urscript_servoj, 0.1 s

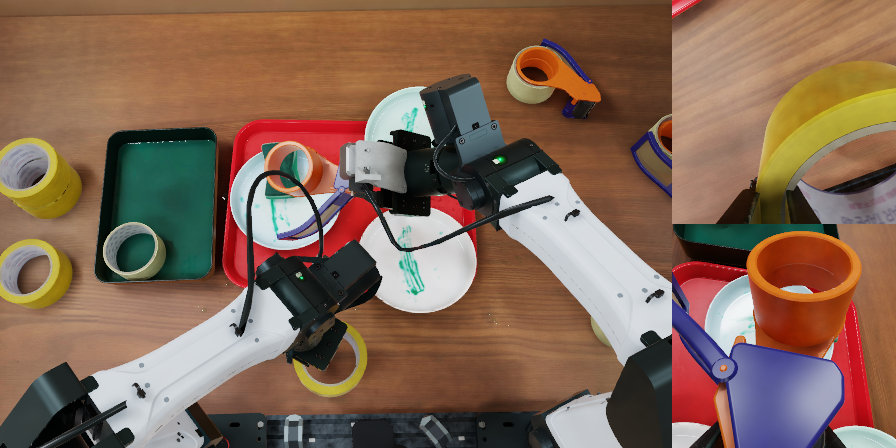R joints 26 93 70 -32 -32 -59, 330 10 194, 21 69 -69, 96 -2 28, 37. L joints -51 81 49 -62 0 -21, 132 95 91, -4 4 -100, -48 -88 -2, 11. Camera 27 36 890, 33 1 -94, 0 -100 -2
servoj([0.4604, 1.6298, 1.2299, -0.5516, -0.5651, -1.0304]) # right
rq_move(155) # right
servoj([-0.8863, 1.4079, 0.8554, -1.0801, -0.0003, -0.3642]) # left
rq_move(224) # left

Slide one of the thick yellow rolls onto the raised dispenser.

rq_move(255) # right
servoj([-0.8293, 1.2938, 1.0586, -1.2877, -0.0529, -0.3523]) # left
rq_move(255) # left
